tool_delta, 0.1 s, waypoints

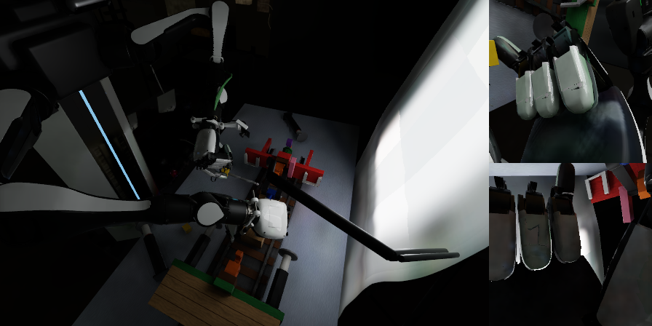R 51 590 346, 7 55 83, -97 -16 18, 69, tips 37 115 70, 38 20 77, 23 74 8, 39 72 -5, 53 72 -17. L -58 543 471, 10 99 -9, -28 -6 -96, 18, tips 29 -95 71, 31 -50 72, 20 -74 9, 32 -73 -5, 47 -73 -20. Camera 679, 0 73 68, 100 0 0

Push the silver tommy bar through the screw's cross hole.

R499500500500500500506t500499500i500501500m500500500r500500500l500500500 L498509550492508506482l500500500
